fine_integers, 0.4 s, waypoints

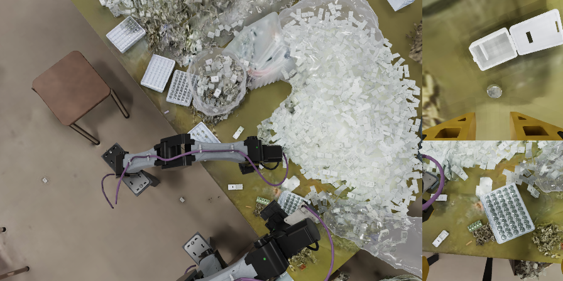R 276 -272 321, 51 1 -86, 1 -100 -1, 93. L 347 -60 33, 0 0 -100, -50 -87 0, 20. Camera 136 -95 1357, 13 14 -98, 73 -69 0
27620,-27246,32080,-30196,-77,-8283,9300,34672,-5999,3288,-30307,8104,24,2023

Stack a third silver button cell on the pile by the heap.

27610,-27238,32083,-30194,-78,-8282,9300,26497,8468,5785,-31818,755,-1549,2012
